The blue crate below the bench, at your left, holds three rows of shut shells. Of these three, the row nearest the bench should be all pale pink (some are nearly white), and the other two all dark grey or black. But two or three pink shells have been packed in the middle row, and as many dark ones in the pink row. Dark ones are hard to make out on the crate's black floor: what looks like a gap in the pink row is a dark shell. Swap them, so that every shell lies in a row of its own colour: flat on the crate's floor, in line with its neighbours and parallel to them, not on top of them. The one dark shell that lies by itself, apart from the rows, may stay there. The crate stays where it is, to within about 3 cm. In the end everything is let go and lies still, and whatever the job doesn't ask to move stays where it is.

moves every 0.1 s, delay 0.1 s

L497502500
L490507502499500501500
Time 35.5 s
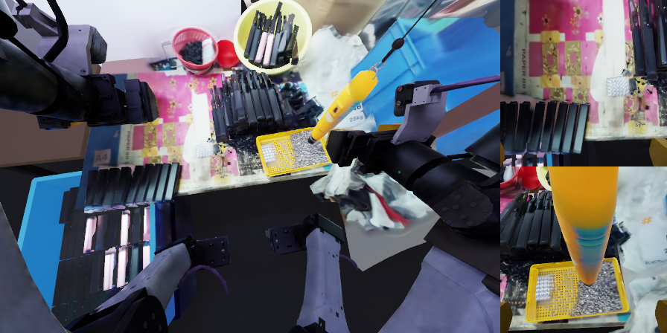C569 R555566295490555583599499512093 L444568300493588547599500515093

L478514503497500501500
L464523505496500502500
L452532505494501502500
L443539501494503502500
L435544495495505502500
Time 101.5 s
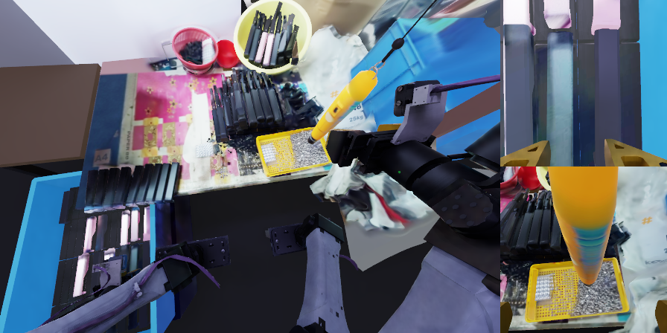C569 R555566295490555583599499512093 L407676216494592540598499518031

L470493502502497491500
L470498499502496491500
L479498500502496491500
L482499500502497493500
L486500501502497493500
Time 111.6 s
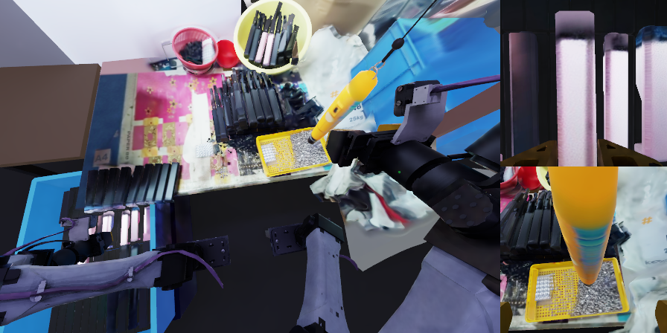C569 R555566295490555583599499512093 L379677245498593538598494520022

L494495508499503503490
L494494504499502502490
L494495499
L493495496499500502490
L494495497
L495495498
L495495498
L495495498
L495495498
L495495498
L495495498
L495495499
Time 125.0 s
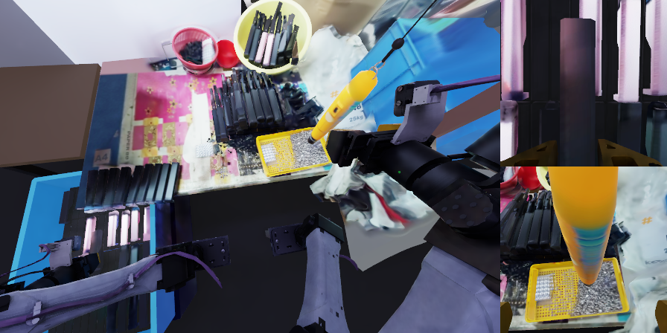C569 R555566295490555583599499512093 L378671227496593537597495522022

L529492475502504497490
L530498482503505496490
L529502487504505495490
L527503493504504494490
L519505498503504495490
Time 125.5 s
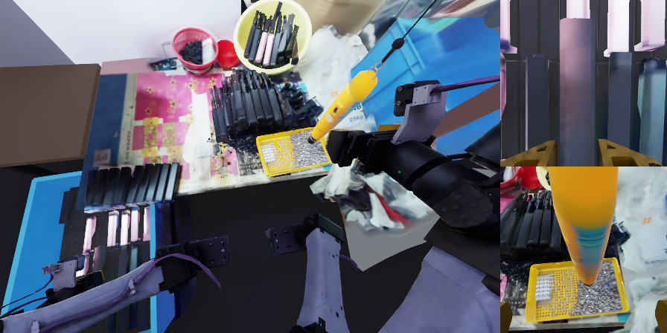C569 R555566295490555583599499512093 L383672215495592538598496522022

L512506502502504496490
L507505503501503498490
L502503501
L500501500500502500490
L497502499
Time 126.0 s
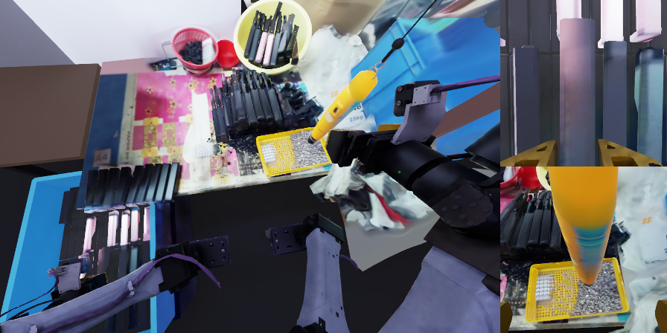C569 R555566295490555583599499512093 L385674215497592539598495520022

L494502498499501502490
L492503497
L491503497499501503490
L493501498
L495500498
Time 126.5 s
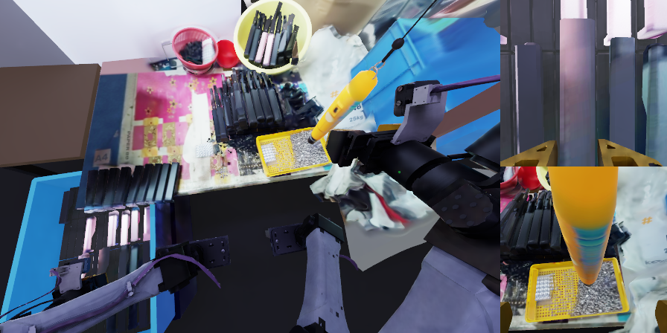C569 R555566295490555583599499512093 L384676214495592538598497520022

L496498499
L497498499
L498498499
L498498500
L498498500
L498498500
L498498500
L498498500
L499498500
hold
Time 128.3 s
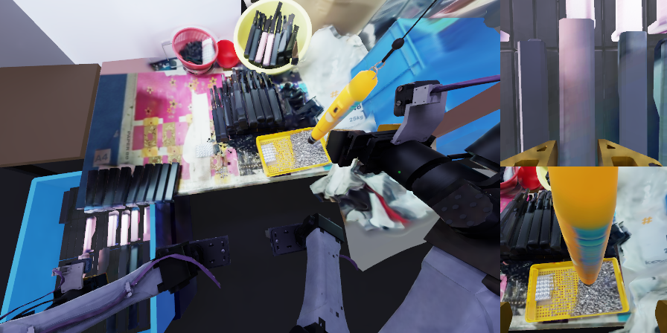C569 R555566295490555583599499512093 L383679213494592538598498519022

L500510500
L499508500
L500510500
L500510501
L500510500
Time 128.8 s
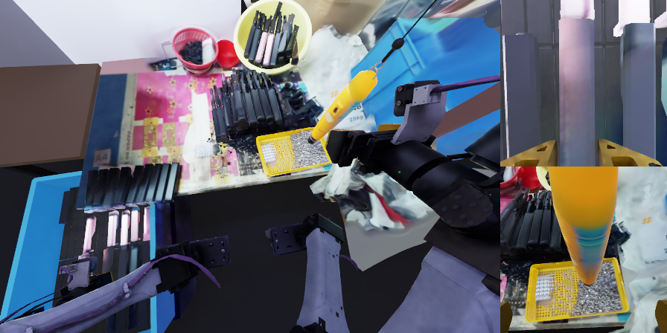C569 R555566295490555583599499512093 L383683214494592538598498518022

L500509500
L500508500
L499504500
L499502500
L499502500
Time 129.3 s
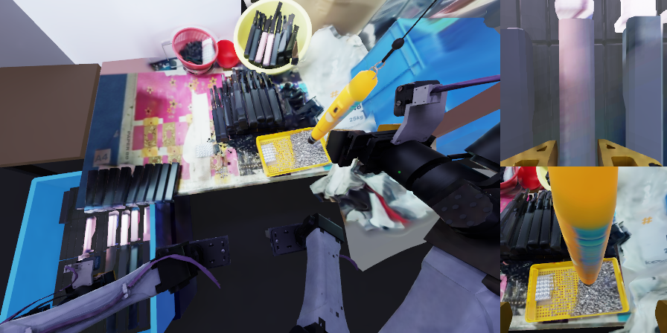C569 R555566295490555583599499512093 L384686214494592538598498518022

L499502500
L499502500
L499502500
L499502500
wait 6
L501501500500500500514
L502501501500500499510
L498480499500500500506
L495456498499499501500
L485442499500499500500
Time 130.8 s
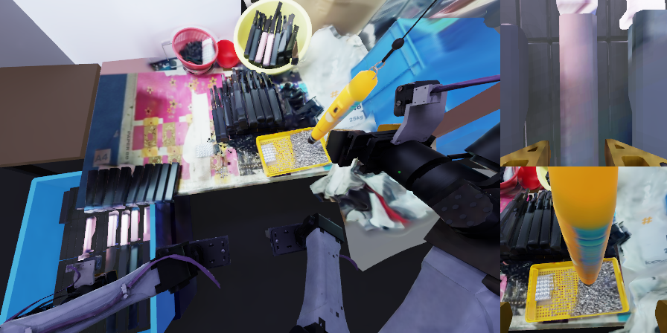C569 R555566295490555583599499512093 L383687214493592538598500518032

L476432501500500499500
L469453500502499494500
L471477502504499489500
L487492505505498487500
L502505508506498484500
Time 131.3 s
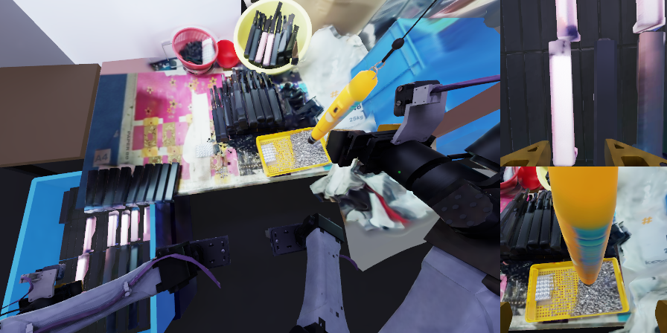C569 R555566295490555583599499512093 L364673209486593534598509516031

L509505509506498484500
L500500506504498487500
L498494506503498490500
L504495505503498492500
L509498505502498493500
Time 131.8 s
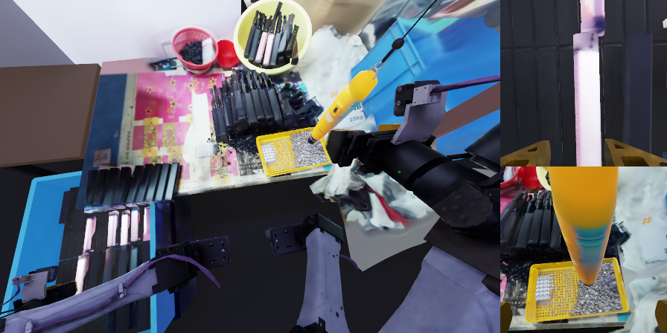C569 R555566295490555583599499512093 L359678208491593536599503517031

L511501503502498493500
L510501502502498494500
L508500500501498495500
L507499499501498496500
L506499498501498497500
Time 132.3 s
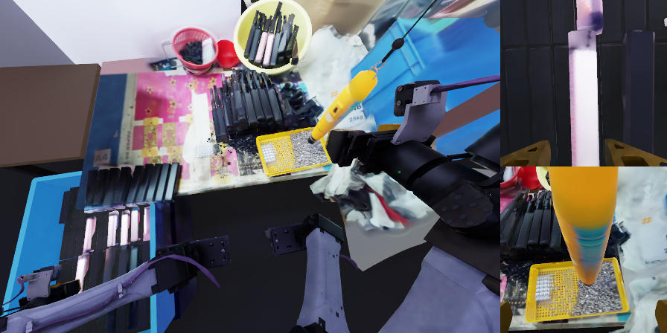C569 R555566295490555583599499512093 L360681208493593537599500517031

L505499498501498498500
L504497498
L504495498501498498500
L505495499501498497500
L506495499501498497500
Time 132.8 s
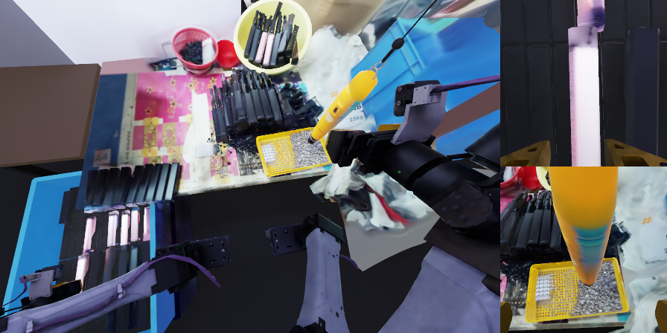C569 R555566295490555583599499512093 L360682208493593537599501517031

L506495499501498497500
L506494499501498497500
L506494499501498497500
L506494499501498497500
L506494499501498497500
L506494499501498497500
L506494500501499497500
L506495501501499497500
L505495502501499497500
L505495502501499497500
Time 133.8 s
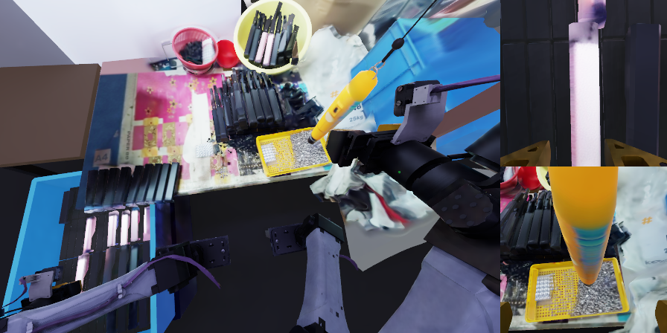C569 R555566295490555583599499512093 L360682208492593537598501518031

L505495502501499497500
L504495502501499498515
L504495501500499498515
L503498501500499498509
L503500501
L503503501
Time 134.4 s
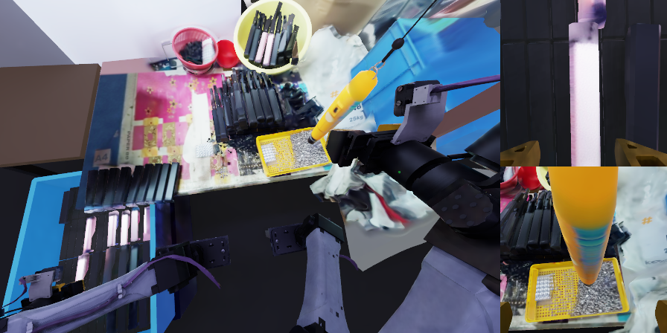C569 R555566295490555583599499512093 L360682208492593537598501518045

L503505501
L503507501
L503510501500500499500
L504512501
L503513501
L502510500
L501508500
L501506500
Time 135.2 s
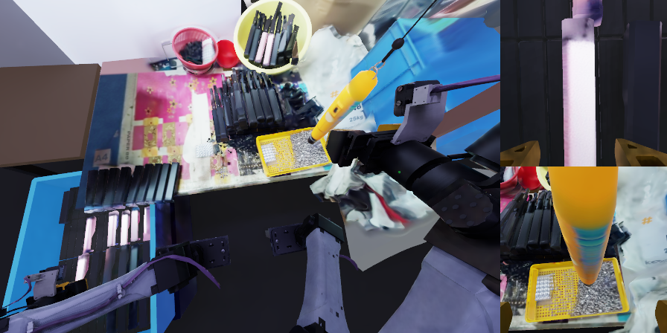C569 R555566295490555583599499512093 L361684208493593537598500518046

L502506500
L502506500
L502506500
L502506501
L502506501
L502506501
L502506501
L502506501
L502505501
L503504501
L503503501
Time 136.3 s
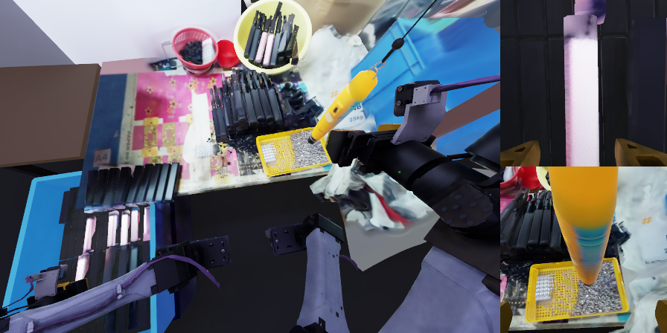C569 R555566295490555583599499512093 L360685208493593537598501518046

L502502501
L502501500
L502501500
L502501501
L502501501
L502501501
L502501500
L502501501
L502501501
L502501501
L502501500500500499467
L501501500500500499467
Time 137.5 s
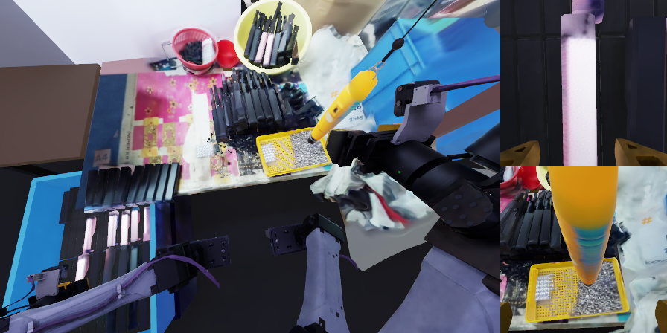C569 R555566295490555583599499512093 L361686208493593537598500518038

L501501500500500499481
L501501500500500499491
L501501500500500499491
L501501500500500499491
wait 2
L499479500
L497457499
L498447499
L495437499
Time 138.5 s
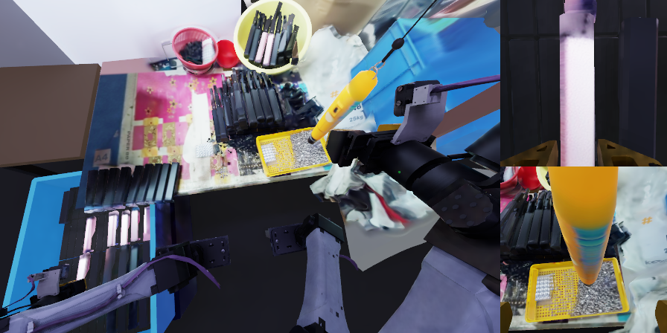C569 R555566295490555583599499512093 L363685208496593538598497518022

L493440511499500504490
L498449526499500503490
L505463533
L505474543
L500477544
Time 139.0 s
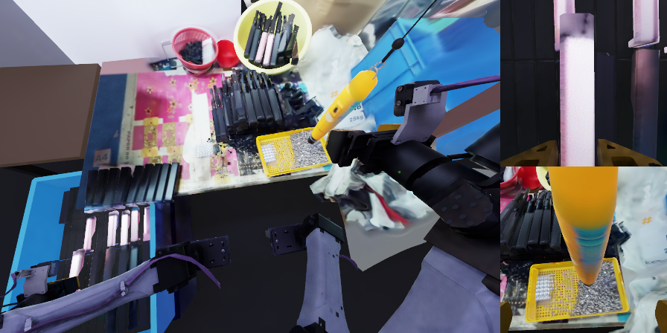C569 R555566295490555583599499512093 L366674214499593538598493518022

L493476532499499506490
L488474532498498508490
L486474534498498509490
L488476530499498509490
L488477527499496509490
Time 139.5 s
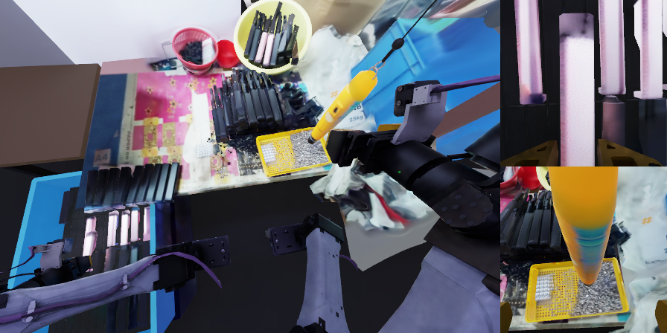C569 R555566295490555583599499512093 L370674229503593537598489517022

L488479521500492509490
L488482522500492508490
L485484526500494509490
L484492524500498508490
L485498519501500507490
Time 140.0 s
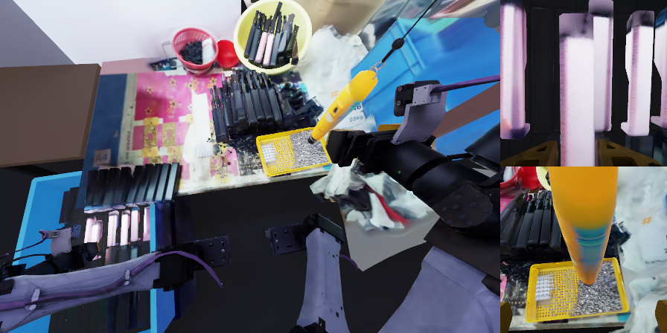C569 R555566295490555583599499512093 L373675238502593536597489523022

L485498511501501507490
L484499511501502507490
L483499514501504507490
L482497515501504508490
L482494515501504508490
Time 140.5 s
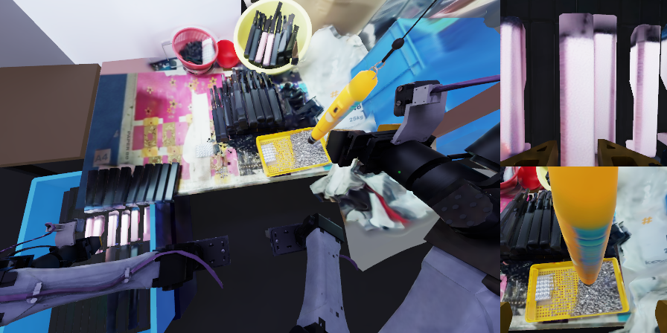C569 R555566295490555583599499512093 L371677242501593536597491521022

L483491514501504508490
L485491513501504507490
L485491509501502506490
L485491505501501506490
L484491501501500506490
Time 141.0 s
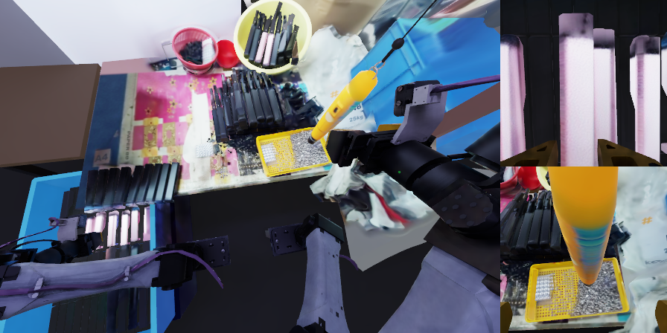C569 R555566295490555583599499512093 L371678245501593536598492518022

L485492498501499506490
L485492498501499506490
L486492500501500506490
L486492500501500506490
L486492500501500506490
L486492500501500506490
L486492500501500506490
L487492500501500505490
L489492501501500504490
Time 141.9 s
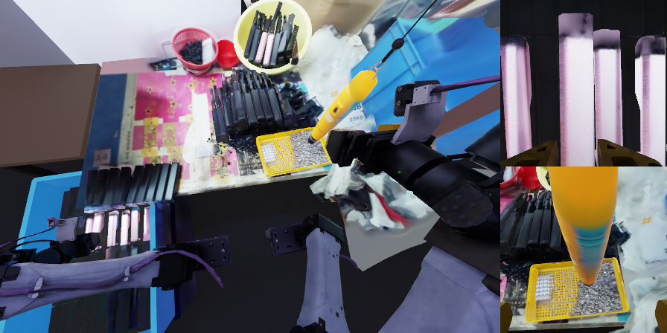C569 R555566295490555583599499512093 L369677245499593536598494518022

L492493501501500503490
L495494502
L496494502
L496495502
L496494502
L496494502
L496495502
L496495502
L496494502
L496495502
L496494502
L496500502
L495506502501500503490
L495511502501500503490
L498516502
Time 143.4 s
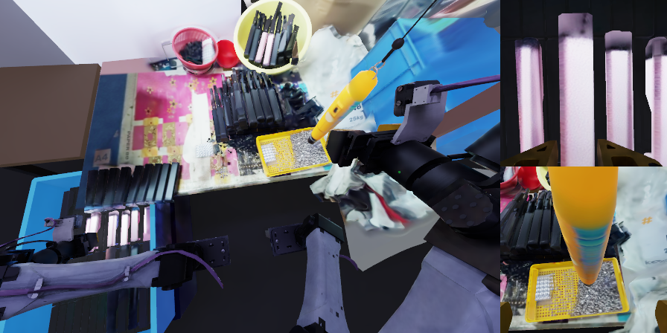C569 R555566295490555583599499512093 L367678245496593536598497518022

L500518502
L500516502
L499512502
L498507502
L498506502
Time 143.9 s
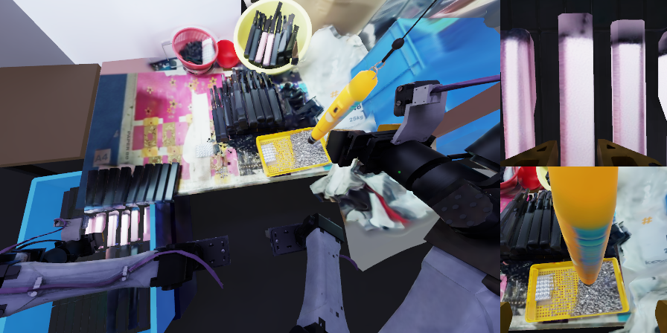C569 R555566295490555583599499512093 L367684245496593536598497518022

L498506502
L500508502
L501509502
L500507502
L500504502
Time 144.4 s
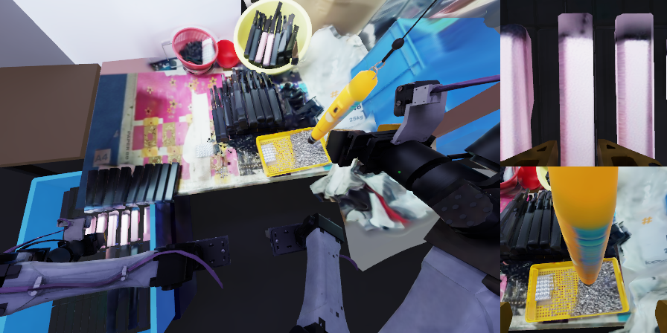C569 R555566295490555583599499512093 L367686245495593536598498518022

L500502502
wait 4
L501501502
L501501502
L501500502
L501500502
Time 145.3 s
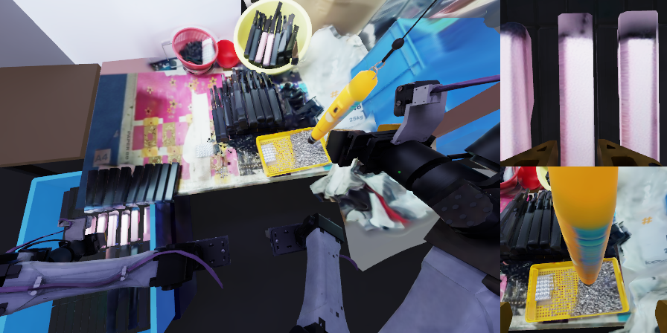C569 R555566295490555583599499512093 L367687245494593536598499518022

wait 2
L501500502501500500514
L501500501501500500510
L501500501501500500507
hold
L502500501
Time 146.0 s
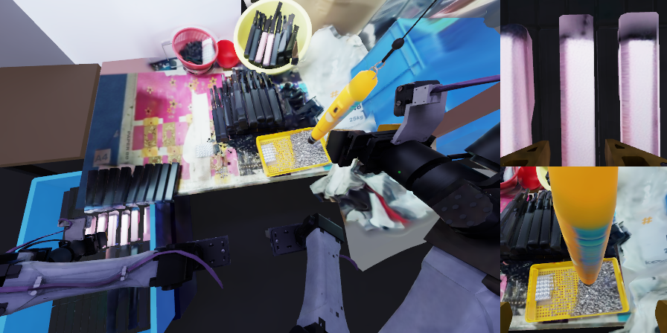C569 R555566295490555583599499512093 L367687245494593536598499518032

L502500501
L499478501
L495456500500500501500
L497450500
L497446500500500501500
L509458489500500498500
L526473477501500493500
L535482470501500491500
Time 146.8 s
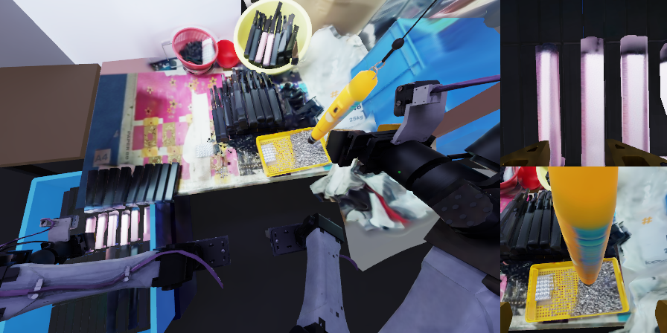C569 R555566295490555583599499512093 L364676244492593537598501519032

L537465468501502492500
L532444473501503496500
L527423482500505499500
L527415488500505499500
L524426493500505498500
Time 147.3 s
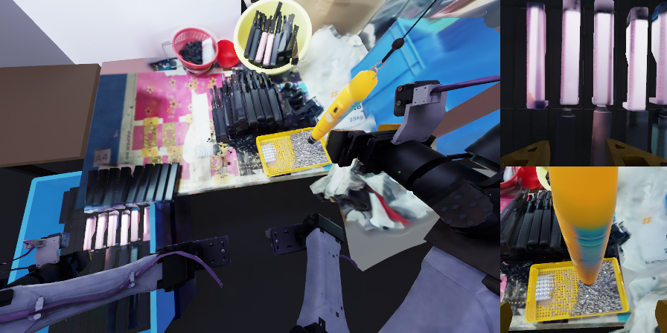C569 R555566295490555583599499512093 L372663231494593537598498522032

L524439495501504497500
L520447496501503497500
L513445495500503499500
L509454497
L508465499
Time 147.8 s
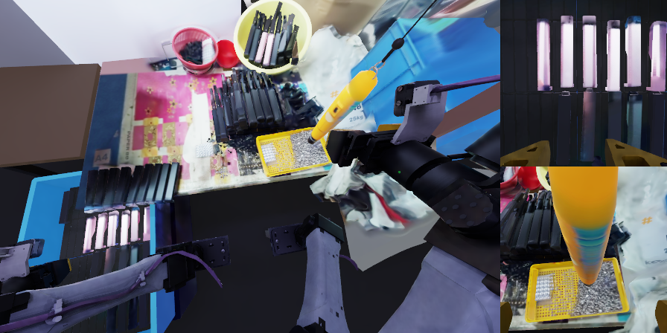C569 R555566295490555583599499512093 L375644228494593537598498520032

L510481501
L510489501
L507491500
L506494500
L506497500
L505499500500502498500
L505499500
L505499500
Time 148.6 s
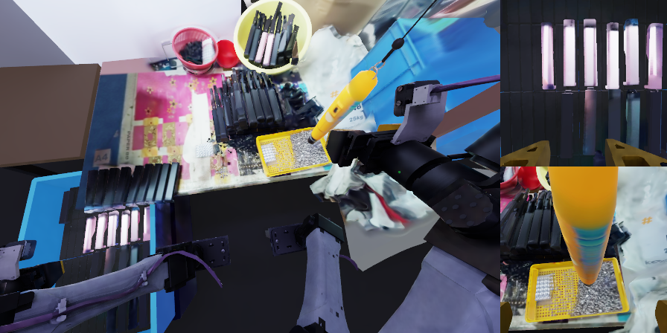C569 R555566295490555583599499512093 L375641228494593537598498520032

L505498500
L504497500
L504497500
L504497500
L504497500
L504497500
L504497500
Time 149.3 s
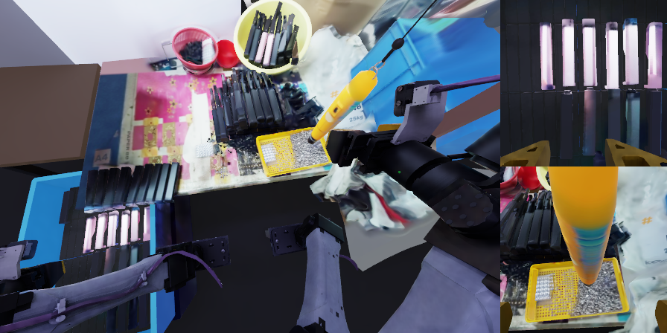C569 R555566295490555583599499512093 L375642228495593537598498519032

L504497500
L504498500
L503499499
L502499499
L501499499
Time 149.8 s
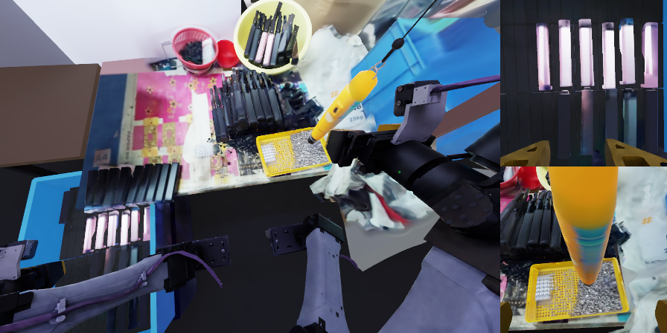C569 R555566295490555583599499512093 L376641228496593537598497518032

hold
hold
hold
hold
hold
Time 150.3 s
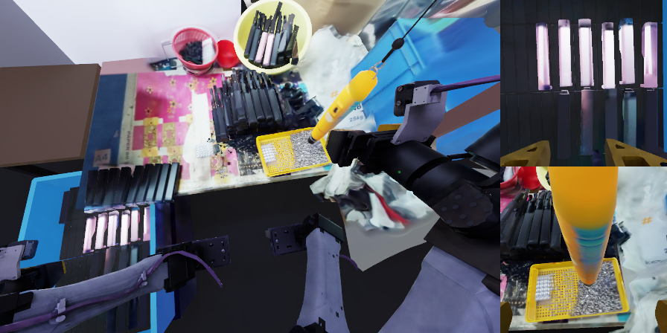C569 R555566295490555583599499512093 L376641228496593537598497518032

hold
hold
hold
hold
hold
